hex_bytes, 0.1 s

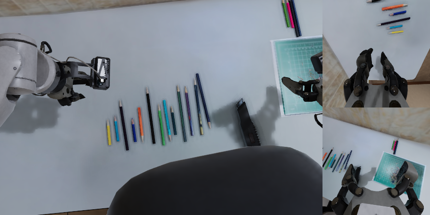R 338 807 222, -35 58 73, 90 -1 44, 121. L -201 862 177, 27 96 1, 1 1 -100, 20. Camera 1008, 0 99 15, 100 0 0

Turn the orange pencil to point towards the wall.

8008008008008008000008A780686A75E6F39D0D79
